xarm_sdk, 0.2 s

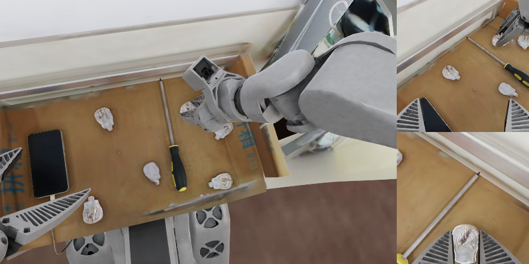R 616 -148 38, 27 24 -93, 66 -75 0, 36. L 492 125 174, 47 -39 -79, -65 -76 0, 119. Camera 444 -53 588, 20 -19 -96, -18 -97 15
right.set_servo_cartesian([616.3, -147.6, 37.8, -179.8, -21.2, 41.1])
right.set_gripper_position(253)
left.set_servo_cartesian([491.5, 124.6, 174.2, -179.7, -37.9, -40.4])
left.set_gripper_position(841)

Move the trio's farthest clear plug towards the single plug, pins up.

right.set_servo_cartesian([620.0, -146.7, 50.2, -179.9, -21.7, 40.9])
right.set_gripper_position(226)
left.set_servo_cartesian([491.5, 124.7, 174.2, -179.6, -37.9, -40.4])
